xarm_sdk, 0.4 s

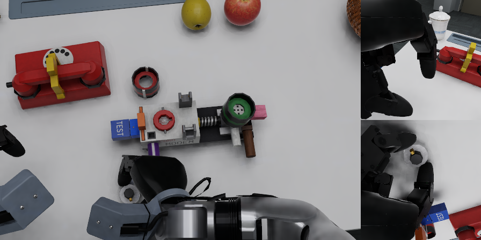R 200 108 12, -10 46 -88, 98 22 1, 33, tips 4 63 128, 2 103 123, -41 42 60. L 229 258 125, 9 -33 -94, -100 0 -10, 44, tips 3 -57 120, -1 -115 127, -40 -49 61. Camera 54 30 776, 34 -3 -94, -8 -100 0
right.set_servo_cartesian([200.3, 107.8, 12.0, 179.4, -27.9, 103.0])
right.set_gripper_position(289)
right.move_thumb(3.8, 62.6, 128.4)
right.move_index(2.2, 103.2, 123.1)
right.move_middle(-40.9, 41.8, 59.8)
left.set_servo_cartesian([229.1, 257.7, 124.6, -174.1, -19.3, -91.9])
left.set_gripper_position(395)
left.move_thumb(3.1, -57.3, 120.3)
left.move_index(-0.6, -115.0, 126.7)
left.move_middle(-39.6, -48.8, 60.6)

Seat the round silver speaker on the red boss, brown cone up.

right.set_servo_cartesian([199.7, 100.4, 46.9, 184.7, -35.1, 99.1])
right.set_gripper_position(162)
right.move_index(2.2, 103.4, 123.2)
left.set_servo_cartesian([228.9, 257.6, 124.5, -174.1, -19.3, -91.9])
left.set_gripper_position(447)
left.move_thumb(3.3, -58.2, 120.2)
left.move_index(-0.4, -114.2, 126.6)
left.move_middle(-39.6, -48.8, 60.5)
